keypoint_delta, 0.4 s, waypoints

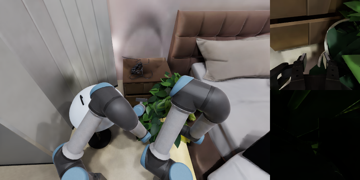R 345 951 640, 9 80 60, 95 11 -28, 36. L 79 966 694, 19 72 67, 98 -9 -18, 36. Camera 1187, 0 73 68, 100 0 0

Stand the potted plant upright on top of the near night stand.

R500500500496500501504501499 L520487516513501487524502496
